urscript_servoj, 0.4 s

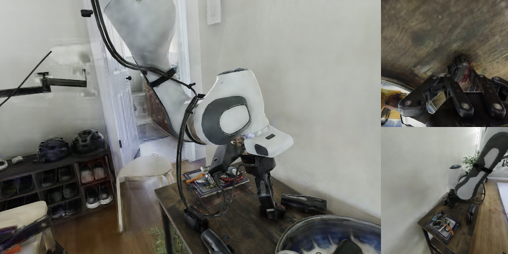R joints 11 41 -13 -112 -7 164 49, 655 -43 23, 19 -17 -97, 67 75 0, 34. Camera 296 -387 404, 39 86 -32, 90 -44 -7
servoj([0.1867, 0.7124, -0.2304, -1.9528, -0.1230, 2.8612, 0.8633])
rq_move(157)

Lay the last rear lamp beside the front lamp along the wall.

servoj([0.1981, 0.6333, -0.2419, -2.0016, -0.1300, 2.8318, 0.8579])
rq_move(255)
